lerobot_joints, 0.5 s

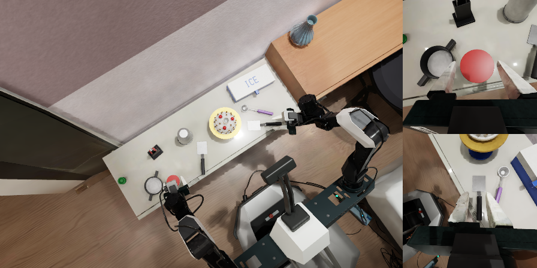R joints 5 82 -36 -24 35 -43, 350 -210 114, 42 64 -64, 84 -55 0, 35. L joints 3 93 -28 -55 -13 9, 408 314 71, 72 -17 -67, -24 -97 0, 78. Camera 350 197 1418, 12 -8 -99, -59 -81 0
{"right_j1.pos": 5.1, "right_j2.pos": 82.1, "right_j3.pos": -35.9, "right_j4.pos": -23.8, "right_j5.pos": 34.6, "right_j6.pos": -42.6, "right_grip.pos": 35, "left_j1.pos": 2.9, "left_j2.pos": 92.8, "left_j3.pos": -28.3, "left_j4.pos": -55.5, "left_j5.pos": -13.2, "left_j6.pos": 8.8, "left_grip.pos": 78}

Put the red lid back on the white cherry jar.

{"right_j1.pos": 5.1, "right_j2.pos": 82.1, "right_j3.pos": -35.9, "right_j4.pos": -23.8, "right_j5.pos": 34.6, "right_j6.pos": -42.6, "right_grip.pos": 35, "left_j1.pos": 3.3, "left_j2.pos": 88.1, "left_j3.pos": -29.9, "left_j4.pos": -49.5, "left_j5.pos": -13.6, "left_j6.pos": 8.9, "left_grip.pos": 79}
